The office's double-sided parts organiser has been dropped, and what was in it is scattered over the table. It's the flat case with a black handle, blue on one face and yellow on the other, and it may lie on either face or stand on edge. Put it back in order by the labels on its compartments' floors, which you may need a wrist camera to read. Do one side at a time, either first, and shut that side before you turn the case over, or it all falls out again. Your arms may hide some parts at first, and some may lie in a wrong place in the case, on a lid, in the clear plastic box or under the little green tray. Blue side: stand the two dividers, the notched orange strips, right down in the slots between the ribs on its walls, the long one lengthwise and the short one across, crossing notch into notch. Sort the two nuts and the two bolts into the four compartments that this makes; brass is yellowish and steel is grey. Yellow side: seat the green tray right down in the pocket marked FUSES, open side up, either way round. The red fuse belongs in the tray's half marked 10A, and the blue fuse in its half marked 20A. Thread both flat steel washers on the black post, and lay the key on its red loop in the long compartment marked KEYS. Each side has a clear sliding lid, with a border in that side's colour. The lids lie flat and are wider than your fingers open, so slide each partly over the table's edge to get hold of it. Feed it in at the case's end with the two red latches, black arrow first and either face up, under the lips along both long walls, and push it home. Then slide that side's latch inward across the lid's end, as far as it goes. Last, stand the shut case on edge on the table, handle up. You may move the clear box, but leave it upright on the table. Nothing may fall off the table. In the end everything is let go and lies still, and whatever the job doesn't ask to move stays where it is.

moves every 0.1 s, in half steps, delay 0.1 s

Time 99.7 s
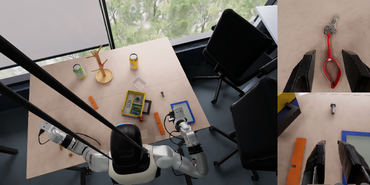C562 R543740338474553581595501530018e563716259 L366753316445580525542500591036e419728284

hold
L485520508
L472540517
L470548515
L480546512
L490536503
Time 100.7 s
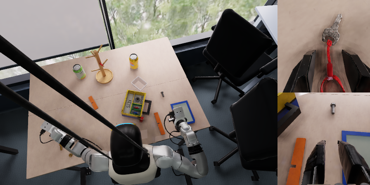C562 R543740338474553581595501530018e563716259 L362763318445579526542499591036e417728282

L502506498
L502506498
L502506498
L504506498
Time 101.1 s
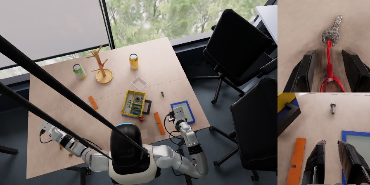C562 R543740338474553581595501530018e563716259 L361763318445579526542499591036e417728282

L504506498
L504506498
L504504498
L504504498
L502504498
L502504500
L502504500
L502504498
L502504498
hold
L502502500498500500465
L502502500498500500465
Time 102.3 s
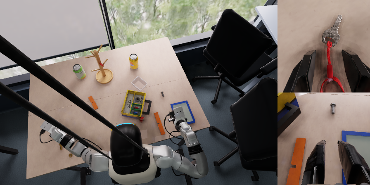C562 R543740338474553581595501530018e563716259 L361763318444579526542500591029e417728283

L502502500498500500479
hold
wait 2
L506478503500502498498
L509452505502504498497
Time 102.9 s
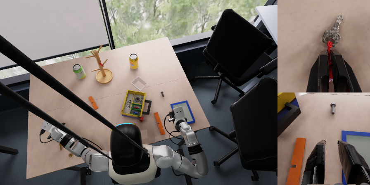C562 R543740338474553581595501530018e563716259 L361763318445579525541500591004e418728283

L536450522507522493498
L551452542515538494498
L583456560522556488498
L610458572526566485498
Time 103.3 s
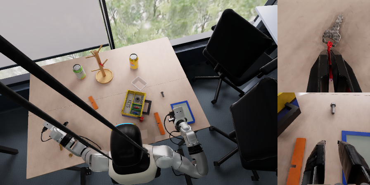C562 R543740338474553581595501530018e563716259 L370760322456584533555495583004e418728283

L603458563524558487498
L583460550521544490498
L568460540519536492498
L562460540519532494498
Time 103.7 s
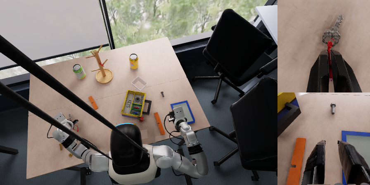C562 R543740338474553581595501530018e563716259 L389757330480583552577480561004e418729281

L587454545521542492498
L615450550524550489498
L635444550526556487498
L641442549526556487498
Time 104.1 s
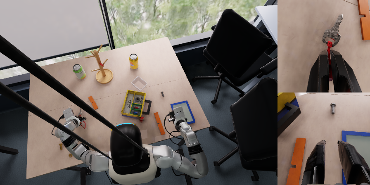C562 R543740338474553581595501530018e563716259 L405753337501579561588470537004e418729280

L645442548525554489498
L644442543525552493498
L644446539523548497498e505490525
L643448537522544499498e505486529
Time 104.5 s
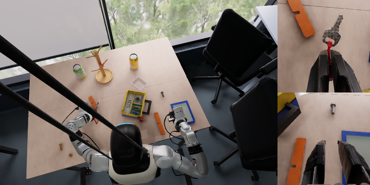C562 R543740338474553581595501530018e563716259 L428747344525572565592462507004e421731284

L642454539522538503498
L650456542522536505498
L641470547520524518498
L633482552519514528498e564480568
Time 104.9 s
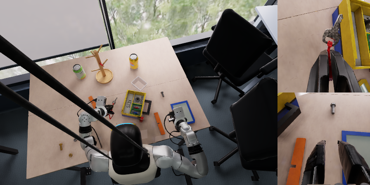C562 R543740338474553581595501530018e563716259 L457741350542566562590465475004e427729293

L595494550514498534498e562480556
L557502547512484538498
L537506543508476535498
L531504542510474535498
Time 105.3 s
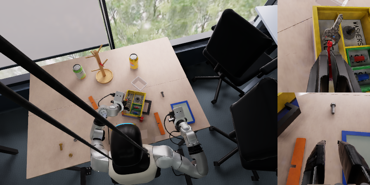C562 R543740338474553581595501530018e563716259 L475742356534569564594483469004e437727302

L512498532507480523498
L497490522507486511498
L488484517506492501498
L494478513506494497498
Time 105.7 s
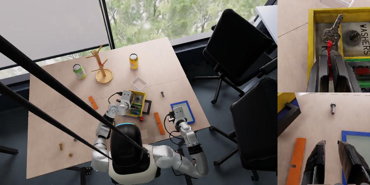C562 R543740338474553581595501530018e563716259 L479745360516573567597501477004e445726305

L496478514507494495498
L496478514507494495497
L497482510507496495497
L497488506
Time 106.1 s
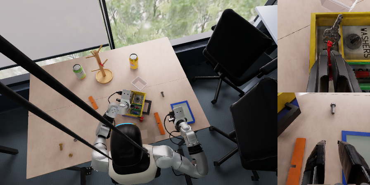C562 R543740338474553581595501530018e563716259 L479743361515572568598500478004e445725306

L498492504
hold
hold
hold
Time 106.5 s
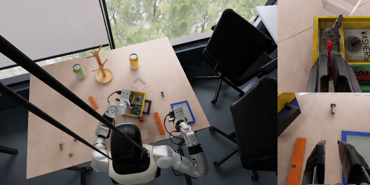C562 R543740338474553581595501530018e563716259 L478742361515571569598500479004e445725306

hold
L500510498
L500518498
L500530498
L500538498
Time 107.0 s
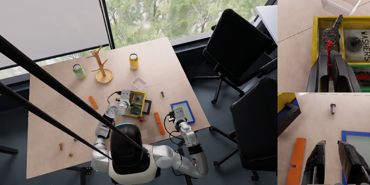C562 R543740338474553581595501530018e563716259 L478743361515570570598499479004e444726305

L500538498
L500534498
L500522498
L500512498
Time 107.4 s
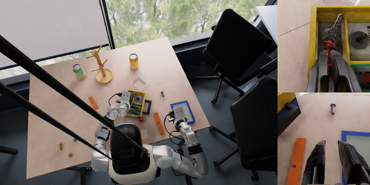C562 R543740338474553581595501530018e563716259 L478749361515570570598499479004e444728303

L500506498
L500506498
L500506498
L500506498
L500506498
L500504498
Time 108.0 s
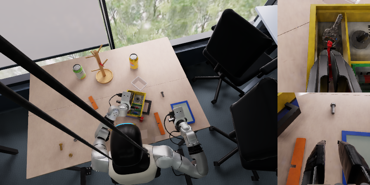C562 R543740338474553581595501530018e563716259 L478749361515570570598500479004e444728303

hold
hold
hold
R444502497507472491540 L500500500498500500514
R388504495516444482540 L500500500498500500507
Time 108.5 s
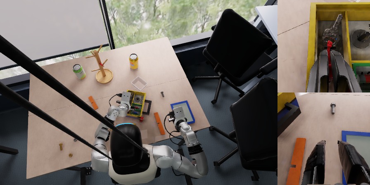C562 R542740338473553580595500532025e563716260 L478750361515570570598500479005e444728303

R345504486520422470540 L500472500
R337504479520420466522 L496444502
R343506465515418461509 L494426497
R354508456511420459500 L493428491
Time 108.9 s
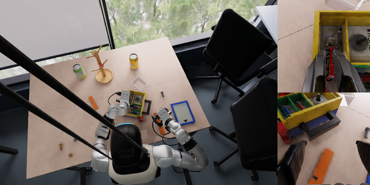C562 R517739337449550570571480567071e565715269 L477744362514570570598500480010e444727304

R397518455503434460500 L461458471502500498500
R433528458498450466500 L431480457506498497500
R456534463493460471500 L398494442512498497500
R456524467497462471500e479490562 L387492432514500498500
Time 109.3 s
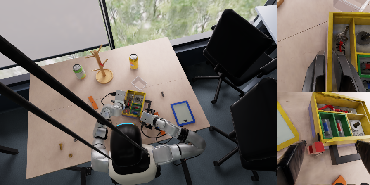C562 R498739331436558550535464586072e563711286 L468739357512570570599500483010e439727302

R452526464498448464500e466486579 L378490427516500498500e385510402
R447534455498434453500 L382488426517500496500
R458544461494428447500 L386488428517500492500
R472550468495428443500 L375488431519496494500e455508374
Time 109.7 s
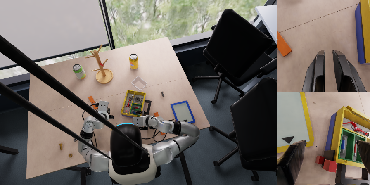C562 R487740325435570528495458591072e557709300 L446741343511566574599500485010e422730285

R488552482493428443500 L384488446518494500500e467498389
R490548487492424445500 L400484460516492504500
R498544500492424447500 L421484470514494502500
R501538506492422449500 L421490468512494503500
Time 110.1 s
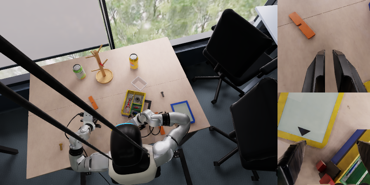C562 R483747321454589499444472578072e546704312 L429741333512560579599497487010e416730265

R506530517490422450500 L399492456514494504500e489456392
R505524523490420452500 L376490445516494502500e499452387
R507514523494448469500 L404484464516494504500
R508504519500476484500 L447478490513496506500
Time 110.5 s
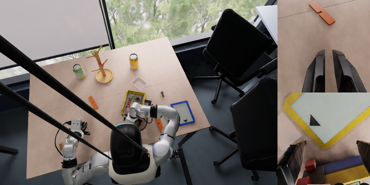C562 R482752321482596478412494547072e534702319 L415743324511559580599496490010e415725249

R507496513503496494500 L486486500507500505500
R499494508 L490496497
R497494508 L492498497
R497492508 L493500495
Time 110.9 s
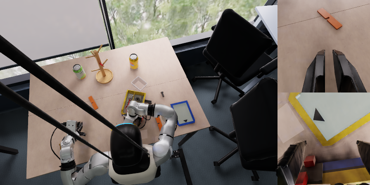C562 R483753323490596475408501538072e531702320 L409740324509553584600499490010e416724246

R497494506 L495502495
R498498504 L496500498
hold
hold
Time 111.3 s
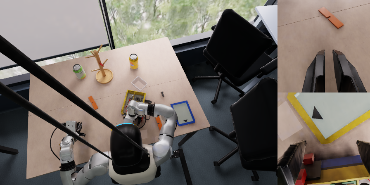C562 R483752323491597476408500538072e531702320 L409740323508553584600499491010e416724246

hold
hold
R500524498
R500550498
R500554498
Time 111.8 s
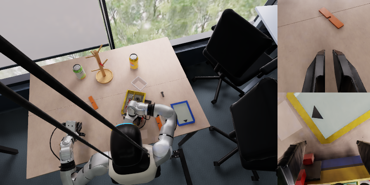C562 R483754323491597476407501538072e530702320 L409740323508553584600499491010e416724246

R500542500
R500532500
R500530498e494504501
R502522498e496498502
